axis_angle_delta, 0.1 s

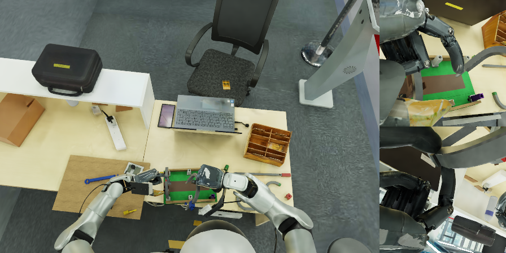R 354 12 253, 19 42 -89, 11 89 45, 12, tips 29 114 122, 18 134 132, 2 107 74, -19 110 78, -39 109 74. L 330 146 240, -45 -77 -46, -87 50 2, 35, tips 55 -109 117, 59 -151 129, 28 -105 68, 7 -114 72, -12 -119 68. Camera 74 43 1320, 46 1 -89, 5 -100 1

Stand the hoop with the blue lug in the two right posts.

right position: 1.7 -2.1 -1.2; rotation: -0.78 -0.59 0.21 9.2; gripper: 0.0; index: 0.0 0.0 0.0; ring: 0.0 0.0 0.0
left position: 0.0 0.0 0.0; rotation: -0.79 -0.55 -0.25 0.1; gripper: 4.0; thumb: 0.0 0.0 0.0; index: 0.0 0.1 0.0; ring: 0.0 0.0 0.0
